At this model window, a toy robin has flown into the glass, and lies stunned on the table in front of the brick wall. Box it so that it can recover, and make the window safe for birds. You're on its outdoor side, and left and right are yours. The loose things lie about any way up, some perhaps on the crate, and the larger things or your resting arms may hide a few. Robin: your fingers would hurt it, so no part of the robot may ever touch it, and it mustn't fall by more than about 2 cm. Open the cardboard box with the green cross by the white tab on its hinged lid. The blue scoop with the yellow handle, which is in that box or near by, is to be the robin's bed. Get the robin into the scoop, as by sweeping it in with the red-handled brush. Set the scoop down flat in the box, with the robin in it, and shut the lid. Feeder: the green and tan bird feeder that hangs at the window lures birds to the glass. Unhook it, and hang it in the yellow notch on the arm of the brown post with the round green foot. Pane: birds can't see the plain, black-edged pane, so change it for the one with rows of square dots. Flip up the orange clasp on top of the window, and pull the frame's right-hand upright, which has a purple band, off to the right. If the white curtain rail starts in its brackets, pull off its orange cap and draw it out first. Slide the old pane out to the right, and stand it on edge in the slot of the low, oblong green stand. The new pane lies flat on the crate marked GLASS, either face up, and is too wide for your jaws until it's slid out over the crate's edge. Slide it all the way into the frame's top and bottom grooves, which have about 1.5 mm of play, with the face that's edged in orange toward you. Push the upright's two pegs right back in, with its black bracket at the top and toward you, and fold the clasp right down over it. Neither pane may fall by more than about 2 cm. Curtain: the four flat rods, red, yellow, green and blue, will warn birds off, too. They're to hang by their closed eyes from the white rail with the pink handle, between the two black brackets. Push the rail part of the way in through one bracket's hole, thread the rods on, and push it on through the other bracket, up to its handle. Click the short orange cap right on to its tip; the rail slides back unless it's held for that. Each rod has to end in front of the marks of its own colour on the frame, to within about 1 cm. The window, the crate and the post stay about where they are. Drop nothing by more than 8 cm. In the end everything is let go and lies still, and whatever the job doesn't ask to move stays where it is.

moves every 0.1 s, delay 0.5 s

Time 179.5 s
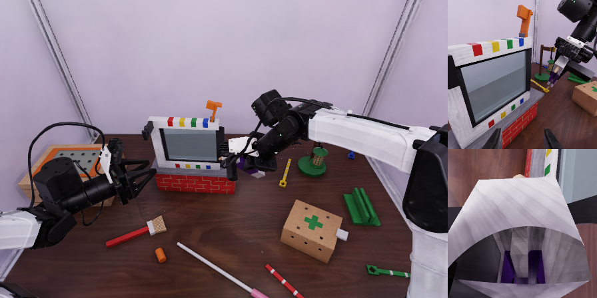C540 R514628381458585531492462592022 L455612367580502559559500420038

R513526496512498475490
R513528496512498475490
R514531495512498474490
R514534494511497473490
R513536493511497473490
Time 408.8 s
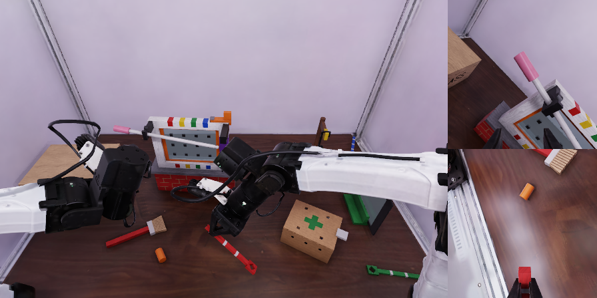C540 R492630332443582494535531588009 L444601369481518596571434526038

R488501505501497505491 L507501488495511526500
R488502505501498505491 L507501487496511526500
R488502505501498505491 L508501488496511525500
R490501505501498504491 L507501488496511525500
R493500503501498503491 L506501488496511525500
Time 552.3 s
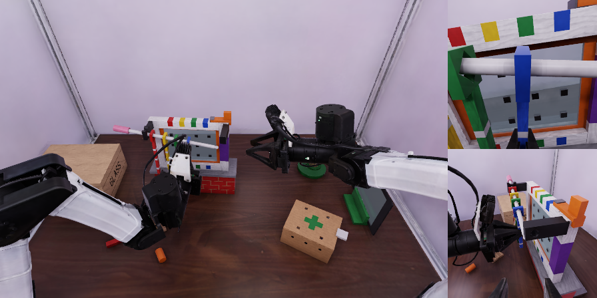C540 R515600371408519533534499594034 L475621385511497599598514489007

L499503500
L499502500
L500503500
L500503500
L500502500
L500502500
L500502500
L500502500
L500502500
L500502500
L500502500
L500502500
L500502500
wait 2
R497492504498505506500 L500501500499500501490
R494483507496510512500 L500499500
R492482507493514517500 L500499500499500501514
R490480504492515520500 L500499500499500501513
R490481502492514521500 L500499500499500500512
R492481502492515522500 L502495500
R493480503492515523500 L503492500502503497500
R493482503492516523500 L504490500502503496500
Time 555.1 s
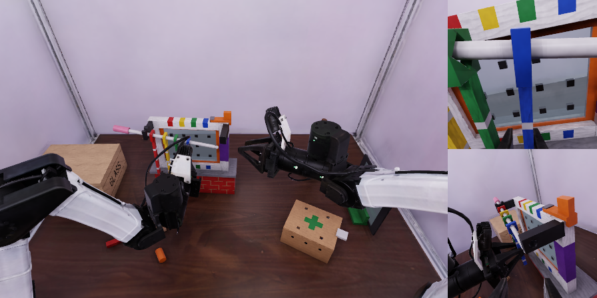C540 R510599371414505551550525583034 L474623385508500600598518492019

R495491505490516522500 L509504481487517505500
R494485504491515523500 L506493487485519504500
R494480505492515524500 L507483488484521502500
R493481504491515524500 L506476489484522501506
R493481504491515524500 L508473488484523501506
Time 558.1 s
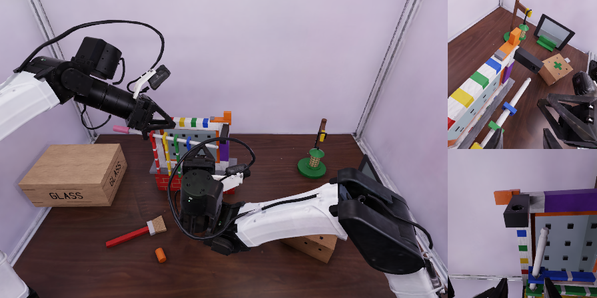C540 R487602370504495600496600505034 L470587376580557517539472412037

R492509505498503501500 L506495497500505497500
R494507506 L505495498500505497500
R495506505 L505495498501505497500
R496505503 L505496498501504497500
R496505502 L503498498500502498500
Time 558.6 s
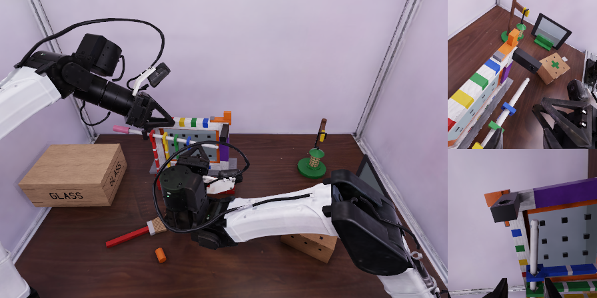C540 R484603370510499599485599502034 L470585376581557516538472412037

R496505502 L502498499
R496505502
R496505502
R497505501
R499504501
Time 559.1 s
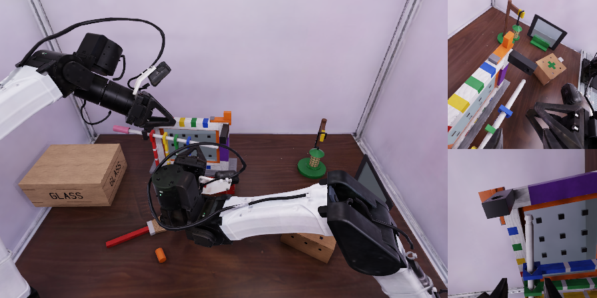C540 R483603371511500599484599502034 L471584376582555513534471411037

hold
hold
R500498500
hold
hold
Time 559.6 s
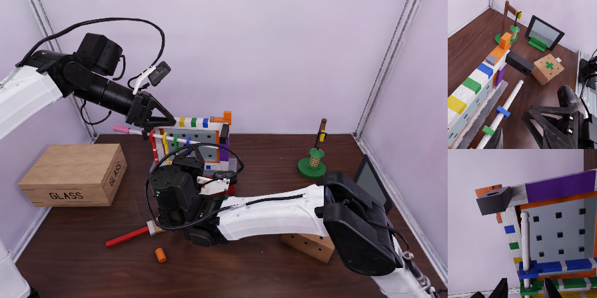C540 R482605371511500599486599501034 L471584375583555513533470411037

hold
hold
hold
R501500509
R501500516499498500500
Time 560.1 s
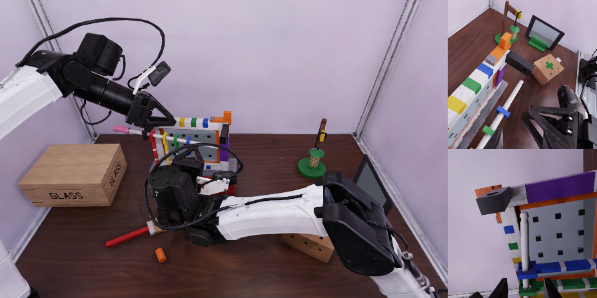C540 R482605371512500599486599501034 L471584375583555513533470411037

R502500522
R502500523
R500500519500497499500
R497500514500496499500
R496500511500496499500
R497498510500497500500
R497497510
R497497510
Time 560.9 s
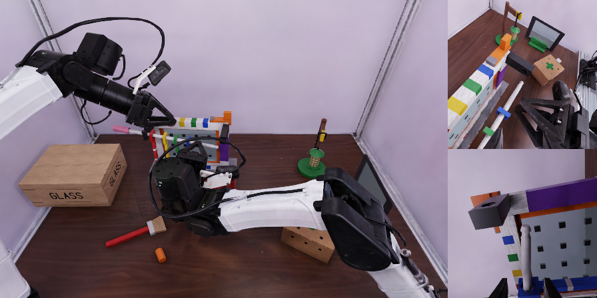C540 R484605377514501599486599501034 L471584376583555513533471410037

R497498509
R498500508500499499500
R498500506
R498499505
R498499504
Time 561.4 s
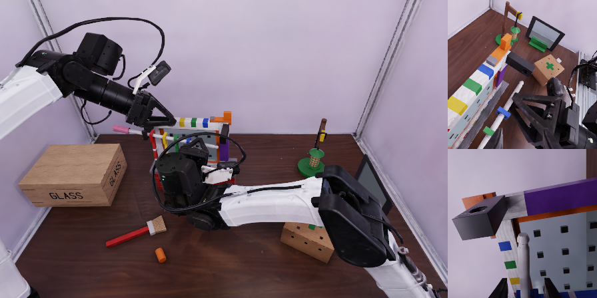C540 R484605380513501599485599501034 L471584376583555513534470411037

R499498503
R499499503
R499499503
R499499503
R499499502
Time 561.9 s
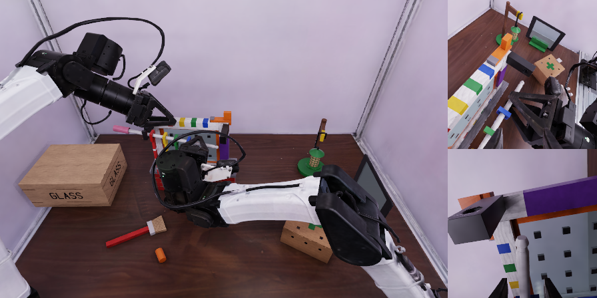C540 R484605382513501599485599501034 L471584376583555513534471411037

R499500501500499499495
R499499500500499500495
R499500500500499500495
R500499499500500500495
R500499499500500500495
R500499499500500500495
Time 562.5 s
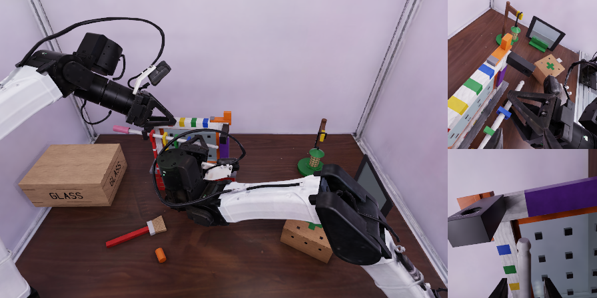C540 R484605382513501599486599501033 L471584376583555513534471411037

R501499499500500500495
R500499499500500500495
R500499499500500500495
R501499499500500500495
R500499499500500500495
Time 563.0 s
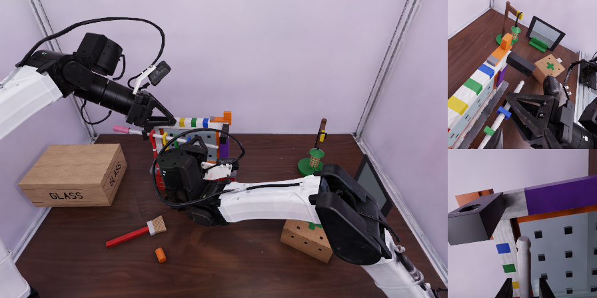C540 R483605383512501599486599501025 L471584376583555513534471411037

R500499499500500501495
R501499500500500501495
R500499500500500501495
R501499500500500501495
R501499500500500501495
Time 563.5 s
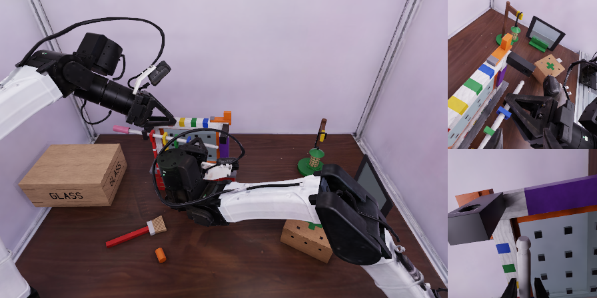C540 R483605383512501599486599501016 L471584376583555513534471411037

R500499500500500501495
R500499500500500500495
R500499500500500500495
R500499500500500499509
hold
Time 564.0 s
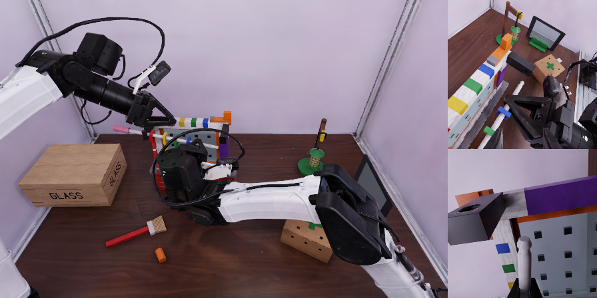C540 R483605383512501599486599501009 L471584376583555513534471411037

hold
hold
R499493500500498493500
R498486501499497486500
R497483502499496485500
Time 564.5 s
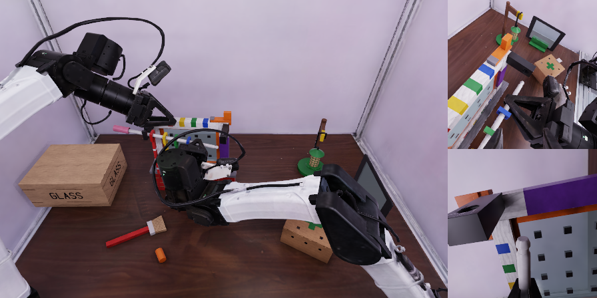C540 R483605383512501599485599501009 L471584376583555513534471411037

R496483503499496486500
R495488504499496490500
R495492504499497493500
R497495503499497495500
R498497502500498497500
R499498502
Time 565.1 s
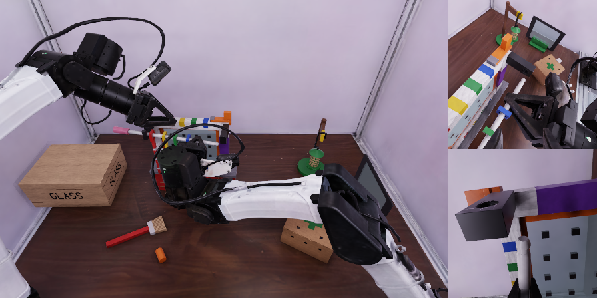C540 R483602383511501599494600500009 L471584376583555513534471411037

R499498501
R502498501
R505499501
R505499501
R505500500
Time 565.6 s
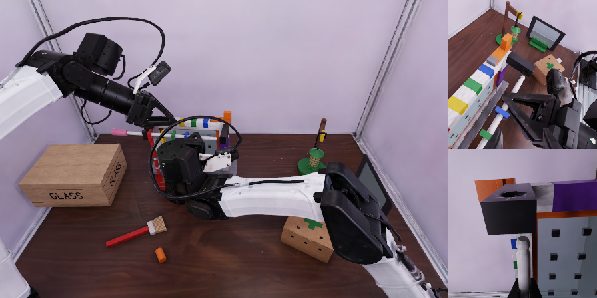C540 R482600383510501600499600499009 L471584376583555513534471411037

R505500499
R505501499
R505501499
R504501499
R502501499
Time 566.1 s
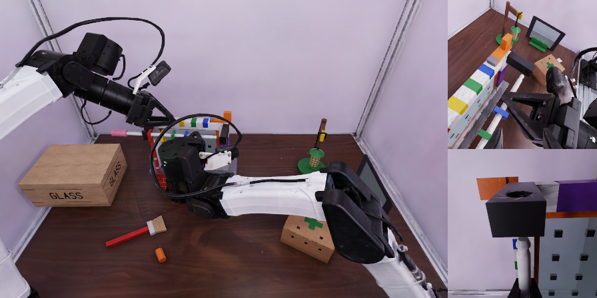C540 R482600384508501600500600499009 L471584376583555513534471411037

hold
hold
hold
R503500500
R504499500
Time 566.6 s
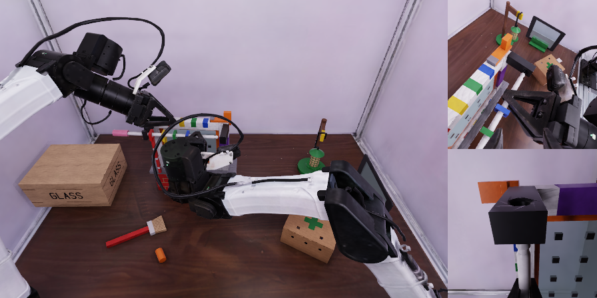C540 R483600384508501600500600499009 L471584376583555513534471411037

R504499500
R502499501
hold
hold
hold
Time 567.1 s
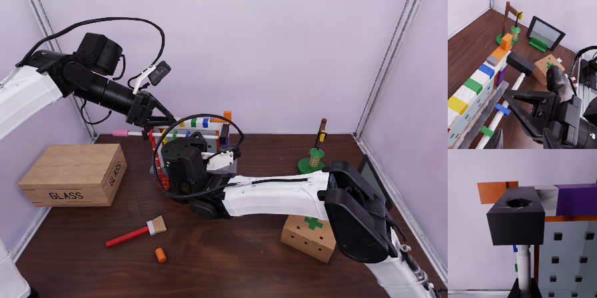C540 R483600384508500600500600500009 L471584376583555513534471411037

R504500501500503500500
R507500501500505500500
R509500500500506500500
R509500500500506500500
R509500500500506500500
R509500501500506500500
R508500501500506500500
R508500501500506500500
R508500500500505500500
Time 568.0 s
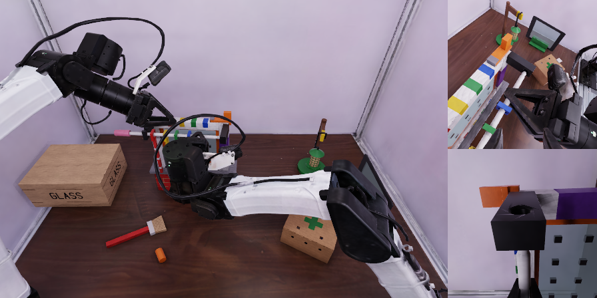C540 R484600384508501600500600499009 L471584376583555513534471411037

R507500501500505500500
R505500501500503500500
R505500501
R505500501
R503500501
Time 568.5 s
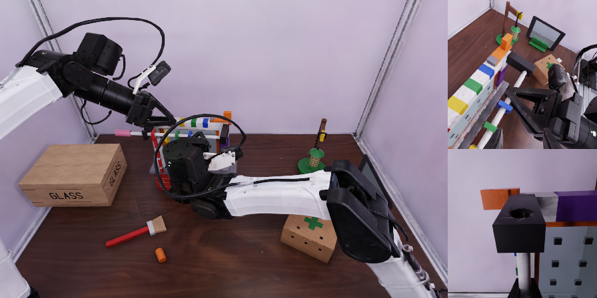C540 R485600384510500600500600500009 L471584376583555513534471411037

R503500501
R502500501
R502500501
hold
hold
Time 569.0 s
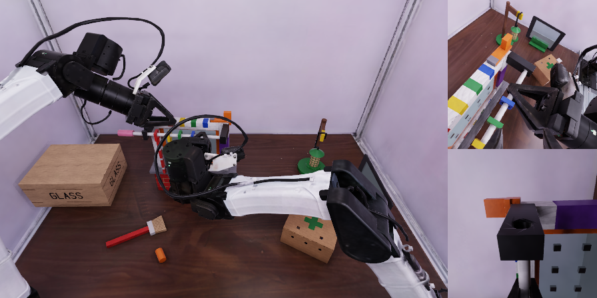C540 R487600383514500599500600500009 L471584376583555513534471411037

hold
hold
R498500501
R498500501
R498500501
R498500501
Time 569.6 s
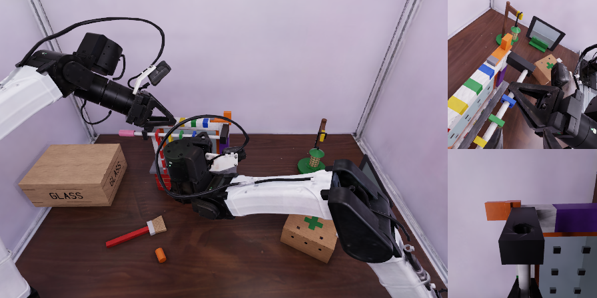C540 R488600383514500599501600499009 L471584376583555513534471411037

R498500500
R498500500
R502499500
R504499499
R504499499
R505499498
R506499498
R505499498
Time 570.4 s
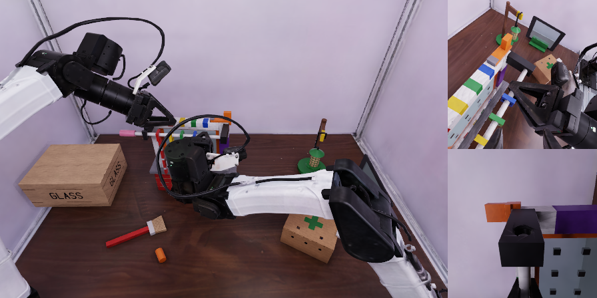C540 R488600383514500599501600500009 L471584376583555513534471411037

R505499497
R505499497
R504499497
R505500497
R505500497500501500500
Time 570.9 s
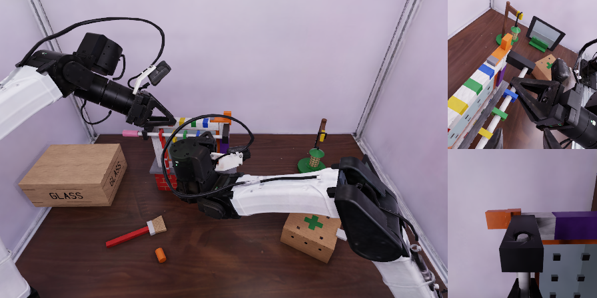C540 R491600384513501599501600499009 L471584376583555513534471411037

R504500497
R502500497
R500500497
R500500497
R500500497
